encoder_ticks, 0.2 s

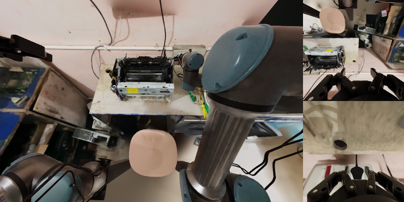R joints 87 -50 108 -197 -88 -2, 756 -200 69, 76 0 -65, 0 100 0, 62. L joints 72 -125 113 -103 -81 -16, 378 365 413, 46 1 -89, 0 100 1, 88. Camera 122 1 651, 43 2 -90, 2 -100 -1
3038,1476,3274,-196,1048,2030,62,2869,621,3329,872,1123,1869,88

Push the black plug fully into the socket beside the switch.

3039,1476,3274,-196,1048,2030,22,2869,621,3329,872,1123,1869,88
